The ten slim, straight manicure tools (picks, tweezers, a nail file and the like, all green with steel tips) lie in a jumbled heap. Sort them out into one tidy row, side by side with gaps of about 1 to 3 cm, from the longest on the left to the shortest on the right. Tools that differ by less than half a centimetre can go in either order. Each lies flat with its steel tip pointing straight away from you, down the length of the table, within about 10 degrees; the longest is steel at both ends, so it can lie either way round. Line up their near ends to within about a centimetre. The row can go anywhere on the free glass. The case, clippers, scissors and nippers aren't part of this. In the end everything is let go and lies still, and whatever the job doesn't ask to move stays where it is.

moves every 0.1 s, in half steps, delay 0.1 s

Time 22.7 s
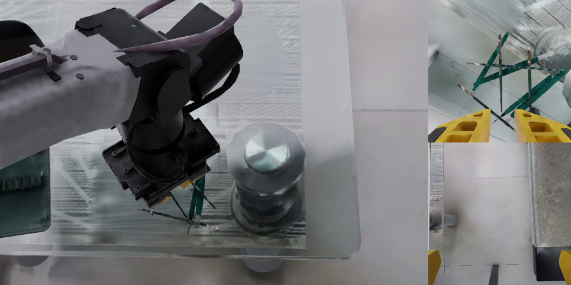C563 R592598322502588548600501495094 L478665320501600499583500556017

L497532497
L495536496
L495532496
L495528496
L497520497
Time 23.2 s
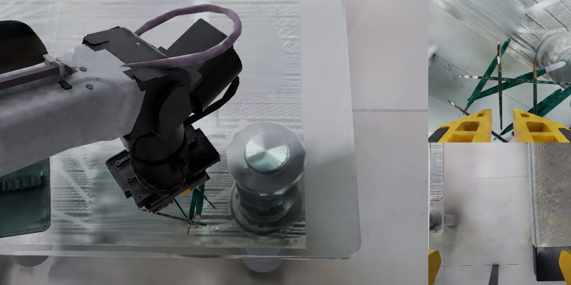C563 R592598322502588548600501495094 L477671320501600500583499556015

L497516497
L498510499
L498506499
L498504499
L498504499
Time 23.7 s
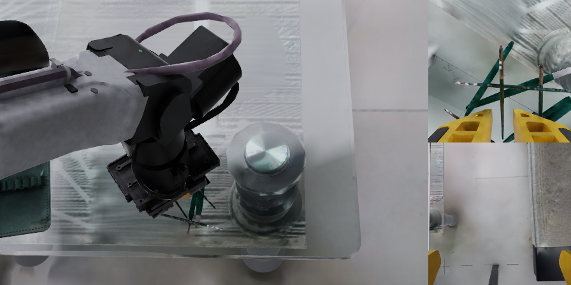C563 R592598322502588548600501495094 L477672319501600500583499556015

hold
L498504499
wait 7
L499502497500500500495
L499500497498500499495
L497500497497500501495
L497500497497500501495
L499500497497500501495
L499500497497500501495
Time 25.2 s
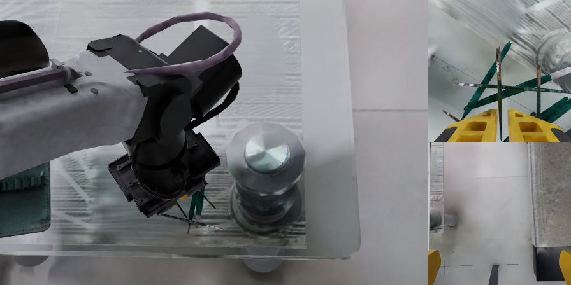C563 R592598322502588548600501495094 L477672320501600500583499556003

hold
hold
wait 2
L508454507506500496507
L515408516512500490500
L503398555510514491500
